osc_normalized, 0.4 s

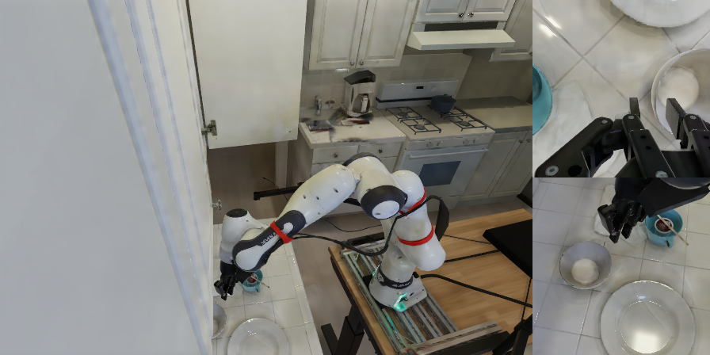R 641 -90 115, 21 20 -96, 73 62 29, 31. Camera 656 510 1082, -21 -77 -60, -96 26 0

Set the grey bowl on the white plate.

[0.067, 0.047, -0.071, 0.015, -0.018, -0.002, 0.29]
